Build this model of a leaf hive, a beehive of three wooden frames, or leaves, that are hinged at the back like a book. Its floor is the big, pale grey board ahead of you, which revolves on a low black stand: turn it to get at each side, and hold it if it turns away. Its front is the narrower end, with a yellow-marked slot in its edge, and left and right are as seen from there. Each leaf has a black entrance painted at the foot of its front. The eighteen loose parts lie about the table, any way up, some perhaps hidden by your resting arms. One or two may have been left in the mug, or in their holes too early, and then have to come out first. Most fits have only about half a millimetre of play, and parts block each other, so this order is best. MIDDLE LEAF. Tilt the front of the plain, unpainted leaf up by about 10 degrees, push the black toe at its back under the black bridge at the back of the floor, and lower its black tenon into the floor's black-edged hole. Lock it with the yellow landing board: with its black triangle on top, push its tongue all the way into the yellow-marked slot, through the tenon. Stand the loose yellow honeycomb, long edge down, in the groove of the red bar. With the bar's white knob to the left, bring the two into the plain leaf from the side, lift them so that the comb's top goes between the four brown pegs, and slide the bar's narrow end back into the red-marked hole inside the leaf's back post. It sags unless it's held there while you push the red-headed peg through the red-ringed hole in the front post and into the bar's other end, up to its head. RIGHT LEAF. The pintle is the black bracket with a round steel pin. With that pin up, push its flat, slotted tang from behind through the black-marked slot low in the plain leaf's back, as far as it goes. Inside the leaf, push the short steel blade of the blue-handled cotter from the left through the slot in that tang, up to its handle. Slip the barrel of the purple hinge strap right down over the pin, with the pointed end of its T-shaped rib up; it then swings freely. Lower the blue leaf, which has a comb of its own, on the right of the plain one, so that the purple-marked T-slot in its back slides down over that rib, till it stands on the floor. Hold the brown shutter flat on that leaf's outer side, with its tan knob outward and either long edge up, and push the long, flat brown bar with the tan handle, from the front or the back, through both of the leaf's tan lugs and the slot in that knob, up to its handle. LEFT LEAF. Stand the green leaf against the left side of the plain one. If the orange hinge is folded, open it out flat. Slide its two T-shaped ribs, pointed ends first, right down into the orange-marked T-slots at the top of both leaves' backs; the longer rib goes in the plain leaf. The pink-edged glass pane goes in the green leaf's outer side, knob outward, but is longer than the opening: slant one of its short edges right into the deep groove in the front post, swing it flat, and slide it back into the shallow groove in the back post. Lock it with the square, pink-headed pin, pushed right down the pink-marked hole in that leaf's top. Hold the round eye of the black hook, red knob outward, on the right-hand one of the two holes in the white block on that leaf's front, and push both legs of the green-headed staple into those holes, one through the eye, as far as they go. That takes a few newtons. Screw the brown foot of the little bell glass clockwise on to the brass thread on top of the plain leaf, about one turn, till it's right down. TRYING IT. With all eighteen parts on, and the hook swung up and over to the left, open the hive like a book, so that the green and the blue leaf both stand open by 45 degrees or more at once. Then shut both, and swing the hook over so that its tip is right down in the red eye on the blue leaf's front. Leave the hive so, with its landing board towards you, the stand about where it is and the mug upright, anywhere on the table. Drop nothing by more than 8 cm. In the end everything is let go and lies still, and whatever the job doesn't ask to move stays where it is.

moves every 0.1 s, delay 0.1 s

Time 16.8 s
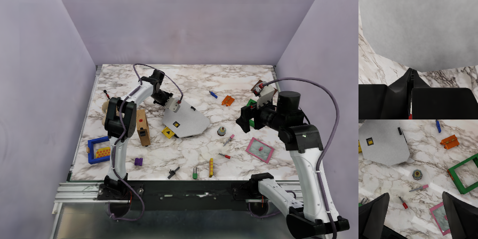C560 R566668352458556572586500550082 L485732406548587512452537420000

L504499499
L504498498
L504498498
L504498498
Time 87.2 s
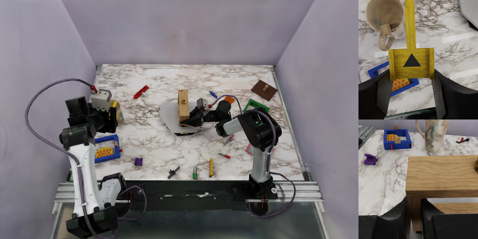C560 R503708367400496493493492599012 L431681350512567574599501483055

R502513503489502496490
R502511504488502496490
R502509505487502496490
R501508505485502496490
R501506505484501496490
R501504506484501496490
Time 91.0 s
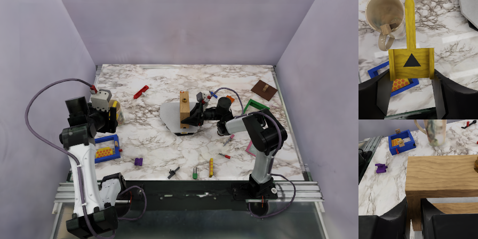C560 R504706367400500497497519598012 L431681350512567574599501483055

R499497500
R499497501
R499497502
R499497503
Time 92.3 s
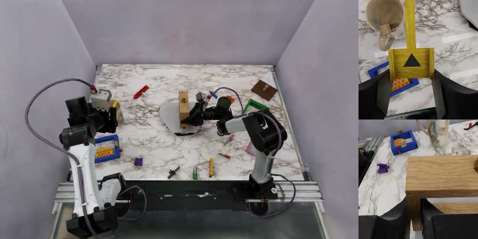C560 R503705367400499495495518598012 L431681350512567574599501483055

R501499506
R501499506
R501500506
R501500505
R501500503
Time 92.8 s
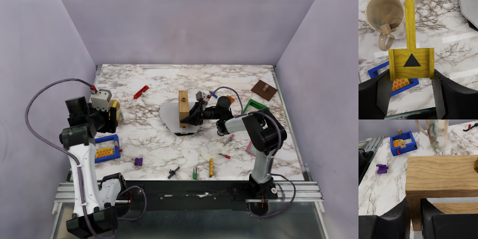C560 R503705367400499495495517598012 L431681350512567574599501483055

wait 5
R501500503
R501501505
R501502507
R501504507501500500490
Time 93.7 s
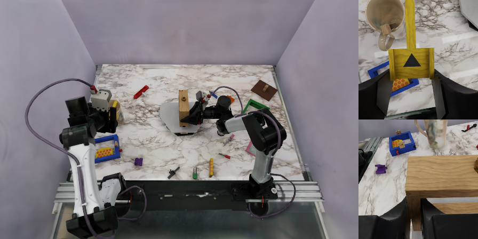C560 R503705368400499495495517598012 L431681350512567574599501483055

R501504507
R502503509502501500490
R502501509503502501490
R502500510503503501490
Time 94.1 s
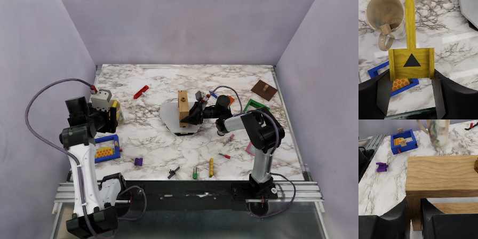C560 R503707368400499492492518598012 L431681350512567574599501483055

R501499510503503501490
R501499510503504501490
R500500510504504501490
R500501510504504501490
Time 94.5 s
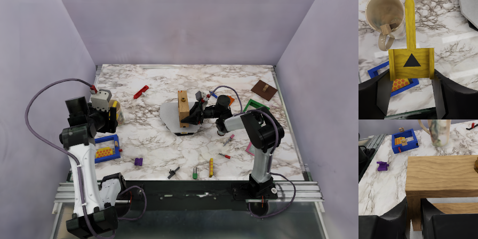C560 R503707368400499491491517598012 L431681350512567574599501483055

R500502509505504501490
R500503509506504501490
R500504508507504501490
R500505508507505501490
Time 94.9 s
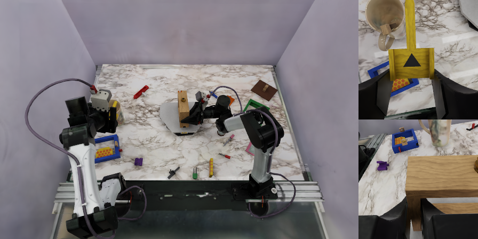C560 R503707368400499491491516598012 L431681350512567574599501483055

R500506507508505501490
R500506507508505501490
R500507506508505501490
R500508506509506501490
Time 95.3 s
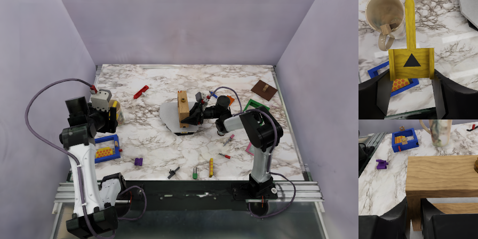C560 R503708368401499490490514599012 L431681350512567574599501483055

R501508505509506501490
R501510504510506501490
R501511504511506501490
R501513504511506501490
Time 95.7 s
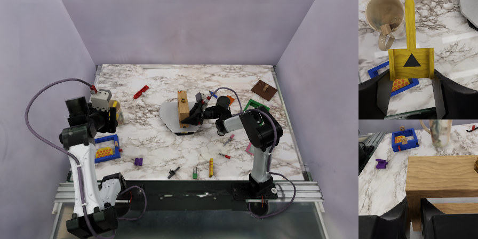C560 R503708368401498490490512599012 L431681350512567574599501483055

R500514504511506500490
R500516504512506500490
R501517503512506500490
R501519503512506500490
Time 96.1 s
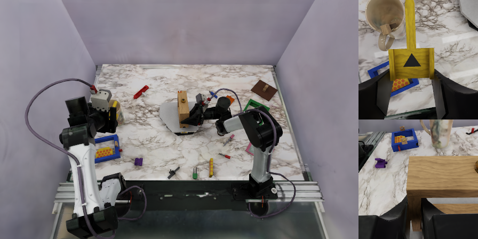C560 R503708367401498489489508599013 L431681350512567574599501483055

R501519503511506500490
R501519503509506499490
R501519503508506499490
R501519503507506499490
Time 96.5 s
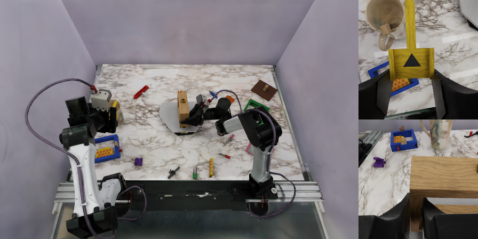C560 R503708367401497489489505599013 L431681350512567574599501483055

R501519503507507499490
R501519503507507499490
R501519503507507498490
R501519503506506498490
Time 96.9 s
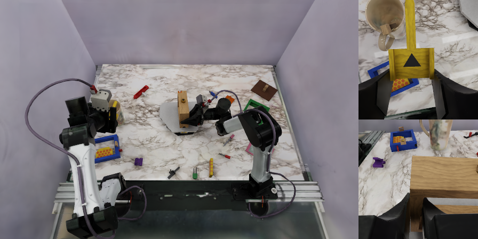C560 R503708367401497490490504599014 L431681350512567574599501483055

R502519503506506498490
R502517504505506498490
R501515504503506498490
R501513504502506498490
R501511505501506498490
R501510505499506498490
R501508505498506498490
R501506506496506498490
R501504506495506498490
R501502506494507498490
R501501507492507497490
R501499507491507497490
R501497508490506497490
R501495507491506498490
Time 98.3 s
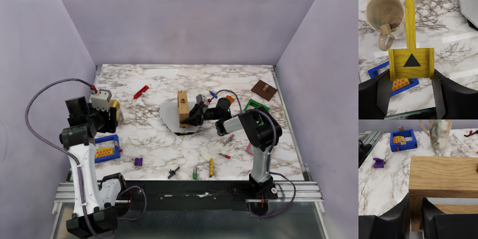C560 R503708367401498490490508599013 L431681350512567574599501483055

R501494506492506498490
R501492504493506499490
R502491502494506499490
R502491502495506499490
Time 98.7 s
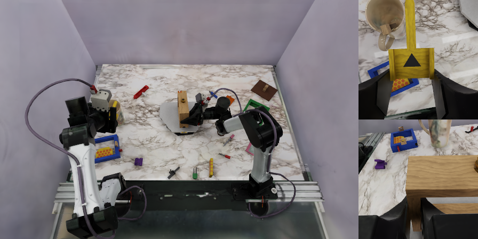C560 R503708368400498492491513599012 L431681350512567574599501483055

R502491501496505500490
R502491500497504500490
R502492500498504500490
R502492500498504500490
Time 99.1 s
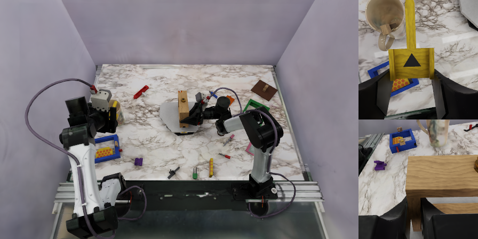C560 R503708368400499493493514599012 L431681350512567574599501483055

R502492500498504500490
R502493499498503500490
R501496498
R501498496
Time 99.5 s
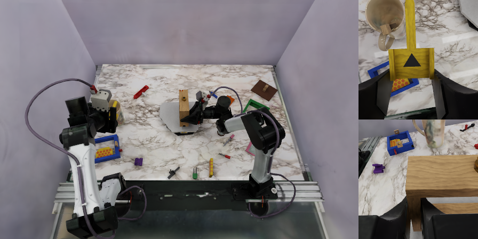C560 R503706369400499497496517599012 L431681350512567574599501483055

R501499497
R500500497
R500501497
R500502497
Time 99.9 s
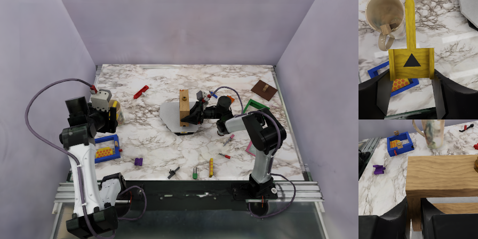C560 R503705369400499497497517599012 L431681350512567574599501483055

R500502498
R500502498
R500502498
R500502498
R500502499
R500502499
R500502499
hold
R500502499
R500502500
R500502500
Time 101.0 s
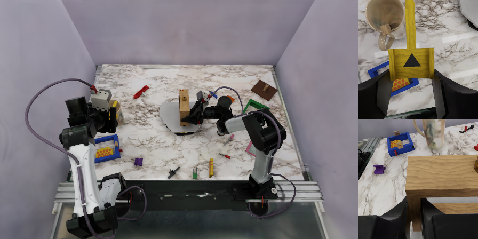C560 R503705369400498497497515599012 L431681350512567574599501483055

R500503500
R500503500 L505504513501500497490
R500502500 L510509527501500493490
R500502500 L512512536501499491490
R500502500 L517516541502499489490
R500502500 L520518543502498488490
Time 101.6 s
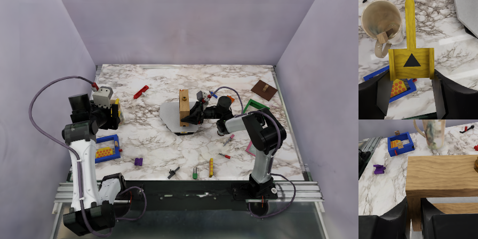C560 R503705369400498497496515599012 L433684357516567573598494483055

R500502500 L521516541503498488490
R500502500 L523513540505498489490
R500502500 L523515540505498488490
R500502500 L524518537504498489490
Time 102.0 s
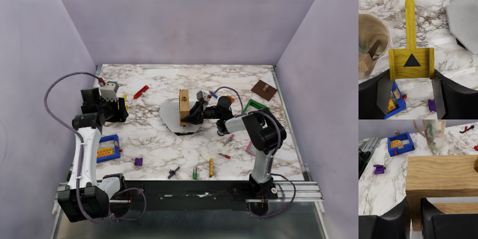C560 R503705369400498497496515599012 L439691368523565573597484483055

R500502500 L525522534503498489490
R500502500 L526523533503499489490
L525523530503499489490
L525526527503499489490
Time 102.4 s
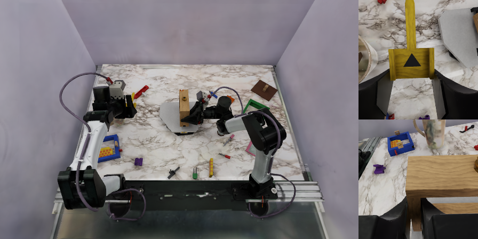C560 R503705369400499497496516599012 L446700376529564572595474485055

L525525523504499490490
L525522519504500491490
L520513516504500493490
L516509513504500494490
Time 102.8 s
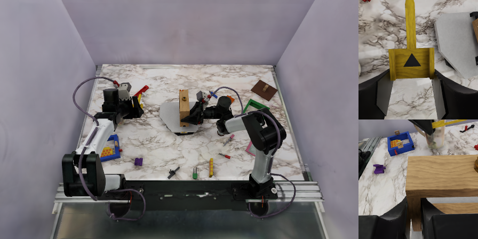C560 R503705369400499497496516599012 L452710381533562571593467486055

L514508510504500494490
L514511507503500495490
L514512505502501495490
L513509504502501496490
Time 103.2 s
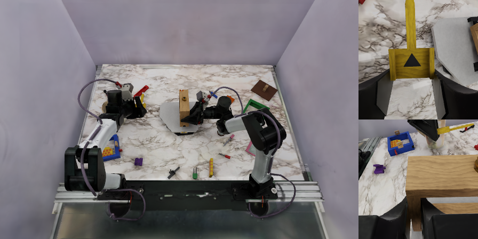C560 R503705369400499497496516599012 L455713383535560572592464486055

L511507504502501496490
L511507503502501497490
L511508502501501497490
L511509501501501497490
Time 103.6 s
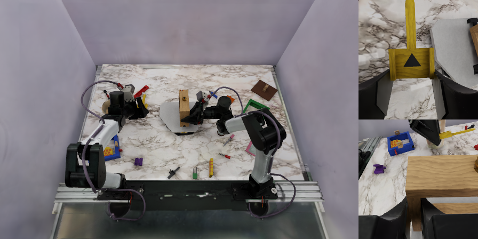C560 R503705369400499497496516599012 L456715384536558573591462486055

L509506501
L507504501
L506501501
L506501500
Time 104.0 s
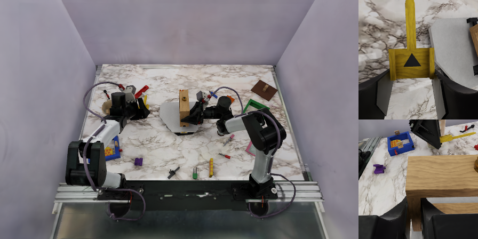C560 R503705369400499497496516599012 L457716384536558573591461486055

L505502500
L505502499
L504502499
L503502499
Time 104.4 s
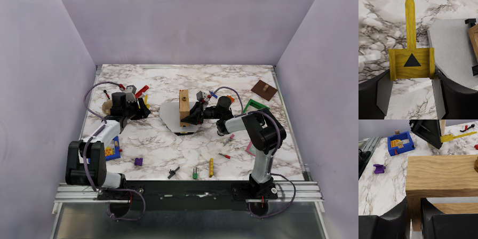C560 R503706368400499497496516599012 L458716384537557573591460485055

L502501500
hold
hold
hold
